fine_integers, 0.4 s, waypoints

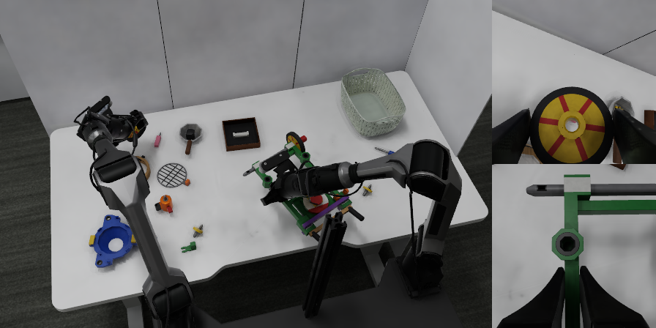R 258 0 108, 51 21 -84, 40 -91 2, 12. L 550 349 100, 54 -37 -76, 11 -86 50, 73. Camera -433 230 1231, 57 -12 -81, -21 -98 0
25824,-35,10814,-28513,-6083,-8537,1194,54974,34906,9995,25478,3475,7063,7306

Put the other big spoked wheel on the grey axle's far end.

25759,-125,10519,-28601,-6233,-8463,0,51394,30977,9778,23782,7069,4451,3233
